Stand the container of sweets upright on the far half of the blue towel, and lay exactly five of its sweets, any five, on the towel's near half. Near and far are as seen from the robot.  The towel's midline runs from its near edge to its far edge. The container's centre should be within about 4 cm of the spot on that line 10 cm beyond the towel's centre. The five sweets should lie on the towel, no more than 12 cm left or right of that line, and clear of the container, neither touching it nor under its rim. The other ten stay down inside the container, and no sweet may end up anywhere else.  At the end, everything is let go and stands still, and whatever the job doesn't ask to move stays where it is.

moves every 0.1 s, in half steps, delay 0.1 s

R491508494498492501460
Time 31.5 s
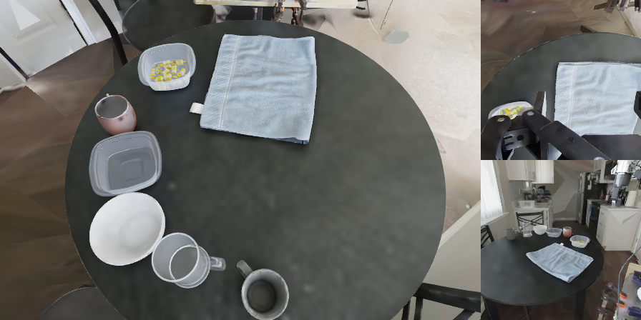C563 R496573485502600495599497489088e545510597

R483518490498484504460
R469534481495470506460
R456546473491460509470
R442560465491448511481
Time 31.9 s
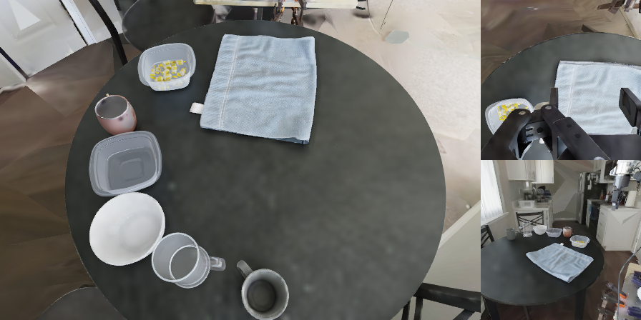C563 R494575484502600494600498497059e544509596

R434568461489440513491
R430572459491434514500
R429572458489432515500
R430572455489432515500
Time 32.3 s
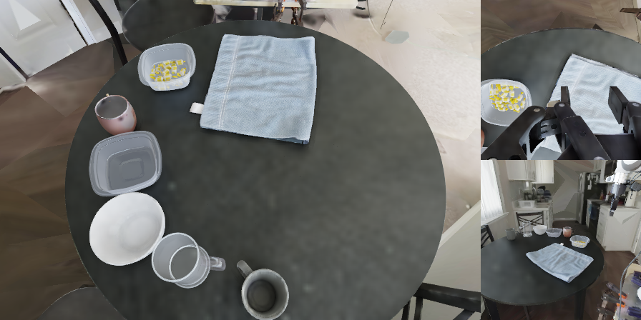C563 R485585479498599489597504525045e539508593

R430572455488432514500
R430572455489432515500
R430572455489432515500
R430570455489432515500
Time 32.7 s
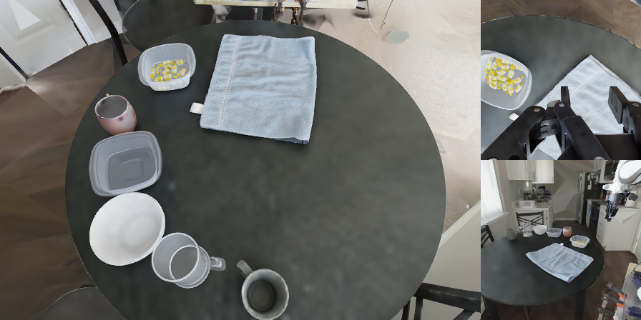C563 R476594474497598483585512551045e532506589

R429570453487432517500
R427570454489432518500
R424570454489432518500
R421568453489432518500
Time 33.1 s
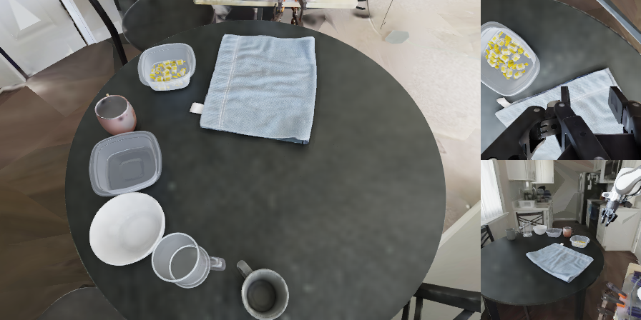C563 R467606468498597475563521575045e524504581

R419564450490432517500
R422560448490434517500
R424556447489434518500
R431552446489434518500
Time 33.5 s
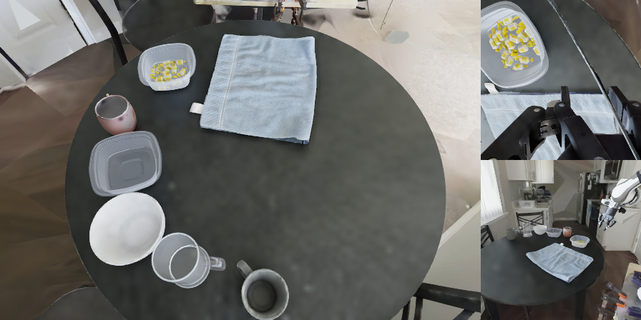C563 R457619461502595468529530591045e513504570

R438550449489434518500
R443558443488442514500
R447566437488450511500
R460576428489466505500
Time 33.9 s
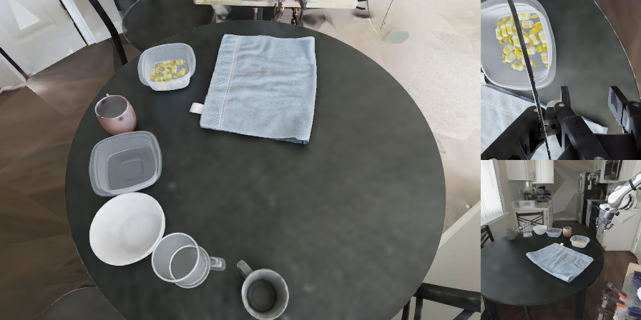C563 R449627456503594466500534594045e504507562

R469584421490480500500
R482572429492490496500
R487558438493494498500
R487534455493498498500
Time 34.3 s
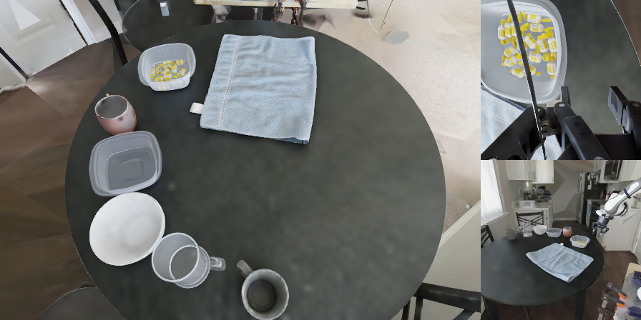C563 R445638449505594465486535593045e491515556

R485516469
R483504480
R484500485
R485500486
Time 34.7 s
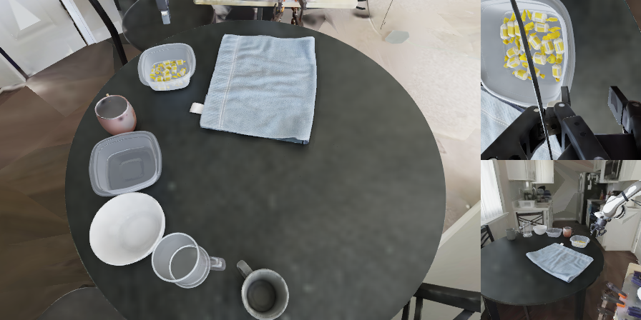C563 R446642445507593464485537592045e487518553

R491500487
R495502489
R498502494
hold
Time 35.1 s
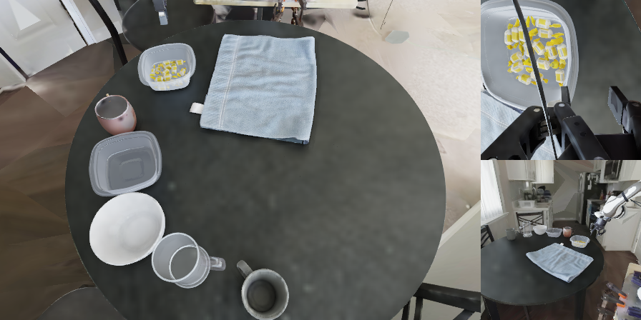C563 R444642443506593463486538591045e485519554

hold
hold
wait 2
R495516489
R491532477501498502500
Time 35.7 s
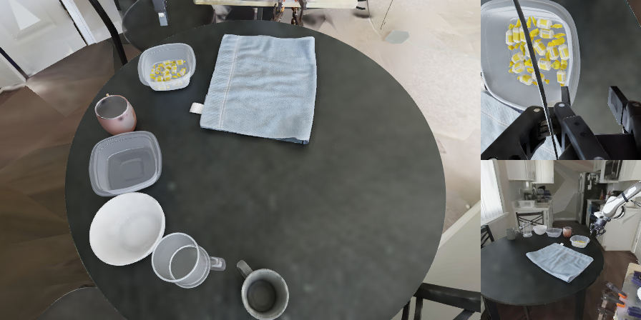C563 R444642443506592462486538591045e484520553

R487552465503496500500
R488564457
R490566455
R492566459
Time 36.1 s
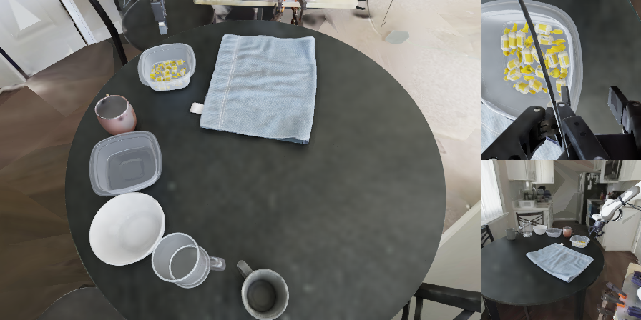C563 R443648440506593464484536592045e482523549

R494562465
R496560468
R494550472
R494542475
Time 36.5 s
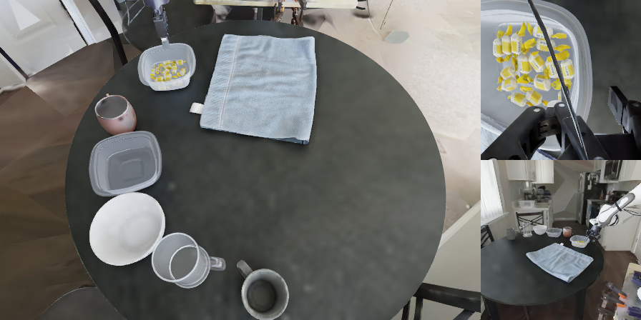C563 R443659435507593464484536592045e476531543

R493524480
R492510489
R491500491497500500460
R490494497498500501460
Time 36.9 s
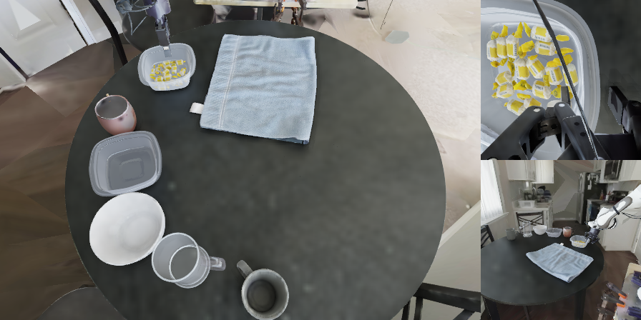C563 R443664433507593464484537592043e474535540

R490494497498500501460
R493494498498500501469
R496496498498500501479
R497496500498500501484
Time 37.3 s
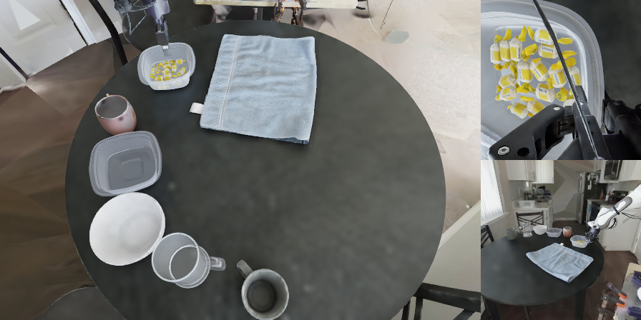C563 R442663432507593464484537592016e474535540

R497496500498500501484
R497496500498500501484
R498498501
hold
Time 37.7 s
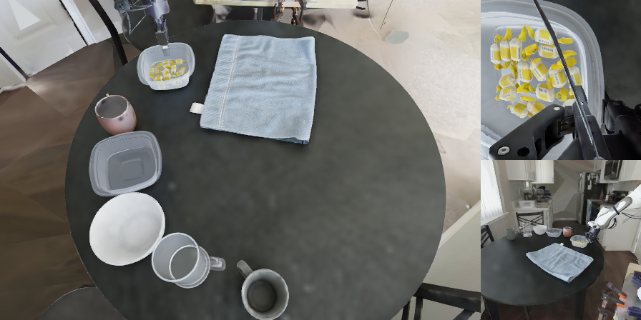C563 R442663432507593463484537591016e474535540

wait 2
R501488502
R501478502
R503456500
R504436502
R506428505
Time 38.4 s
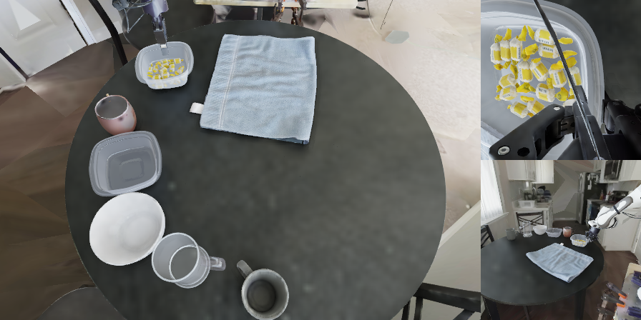C563 R441660431506592461484539591016e474534542

R509428513
R513448518508498497490
R517470520508500497490
R521486519508500497490
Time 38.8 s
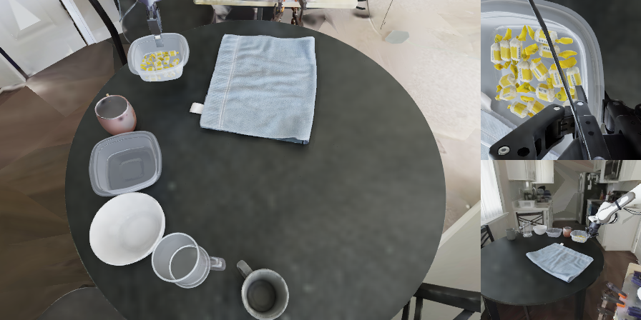C563 R439651430505592460484540590016e475532545

R523494518506500495490
R523496518506500495490
R522494516506500495490
R517492513
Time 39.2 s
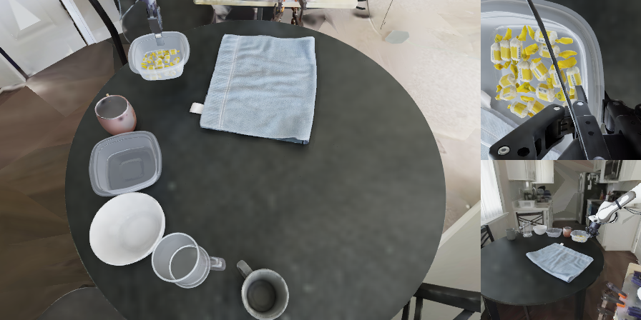C563 R440651431506592461484539591016e476531545

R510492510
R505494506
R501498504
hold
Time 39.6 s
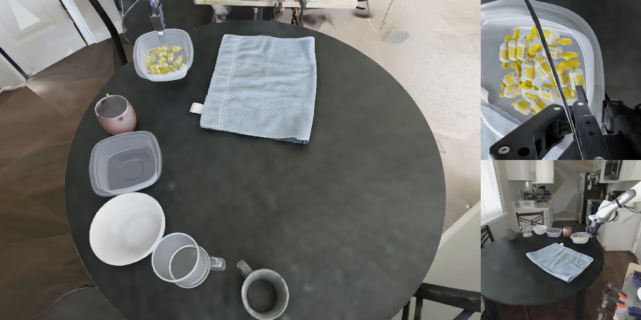C563 R442650432507593463485537592015e477529545

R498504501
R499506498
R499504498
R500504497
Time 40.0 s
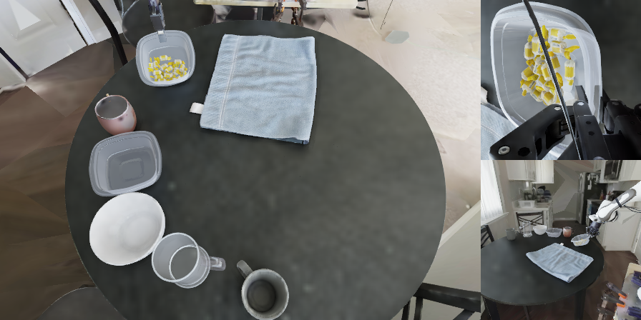C563 R442650433507593464484537592015e478528545

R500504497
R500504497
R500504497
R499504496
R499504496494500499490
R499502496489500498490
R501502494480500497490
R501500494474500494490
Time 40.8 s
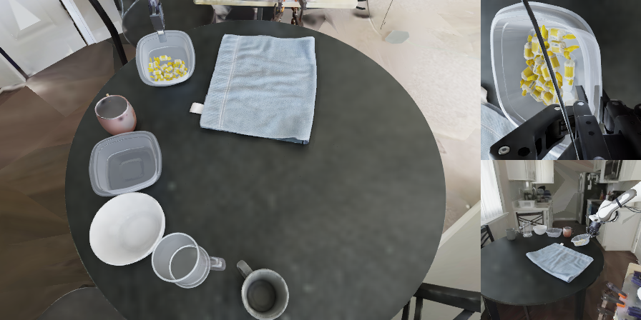C563 R442650433507593463484537591015e478528546

R501496492471500494490
R502490489468500494490
R502488486466500495490
R503486483466502495490
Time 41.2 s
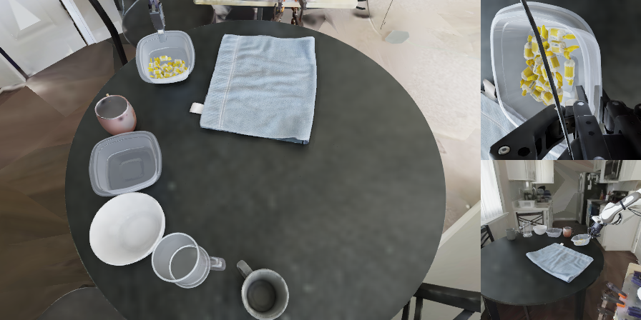C563 R442651434510587453485548586015e474533553

R504488485466502495490
R504488485466502495490
R504488485470500497490
R505488486473500497490
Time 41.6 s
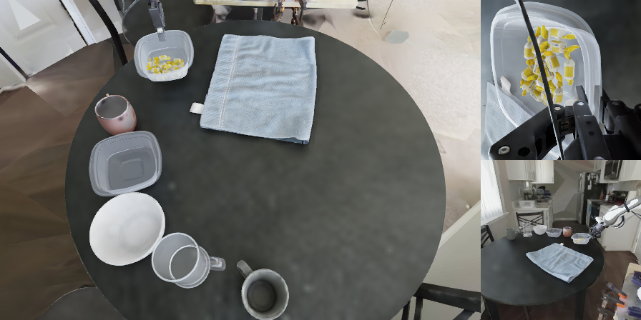C563 R442650433512581443487559580015e470539560

R505488486480500500490
R505488486486500501490
R505488486491500501490
R506488488494500502490
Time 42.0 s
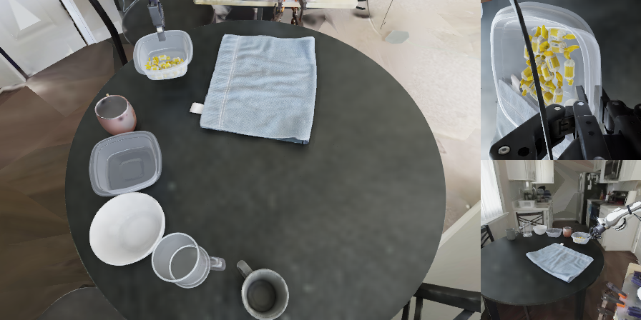C563 R442650433513575435488566574015e468545565

R505490489
R502492493
R503498498
hold
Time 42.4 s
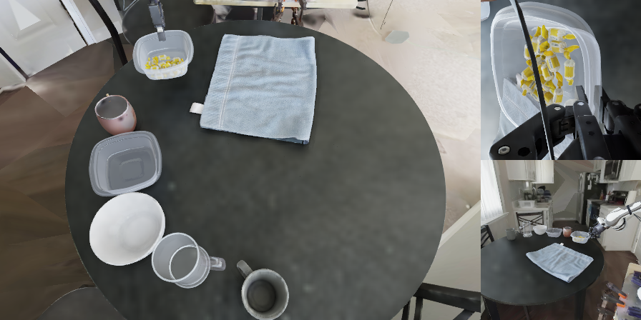C563 R442649431513574434487567573015e468545566

hold
hold
hold
hold
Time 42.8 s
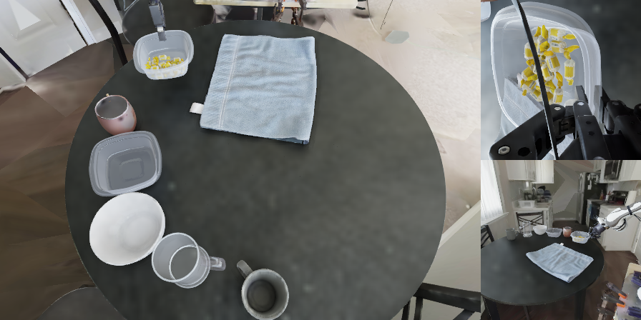C563 R442649431513574433487568572015e468546566

hold
hold
R511500495
R523500491
R543498481
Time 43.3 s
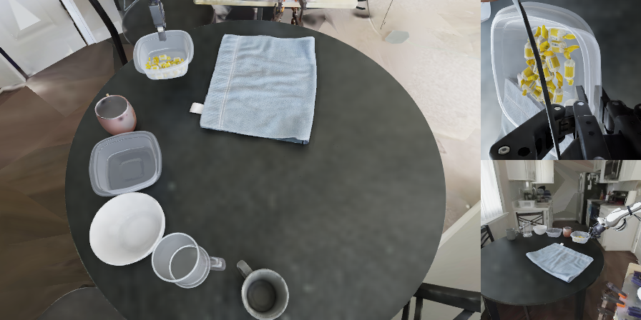C563 R443649431513573433488568572015e468546566

R562500472
R583500461
R595502458505500504490
R607504456508500507490
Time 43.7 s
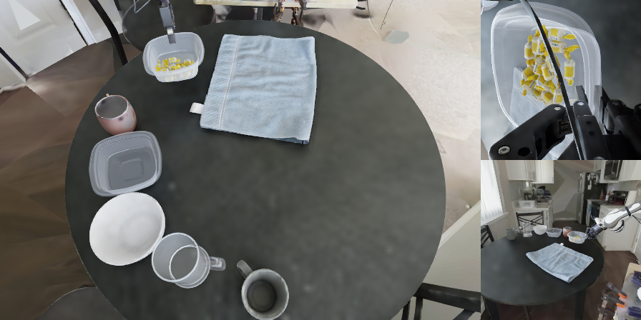C563 R453648426515571431490571570015e468545562

R610504457509500509490
R611502458510500510490
R606500459510502510490
R602498460510504510490
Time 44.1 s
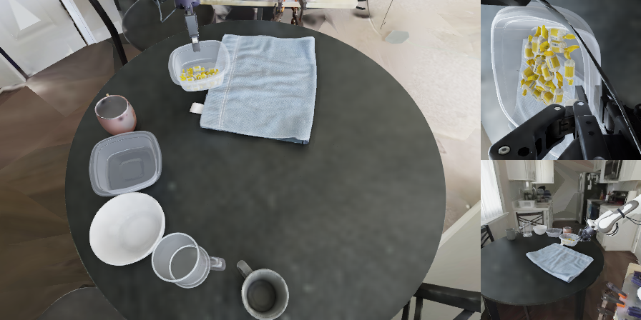C563 R473648417517570431489571570015e470539548

R599496460510504510490
R597494456508504511490
R594490456507504510490
R589488455505506511490
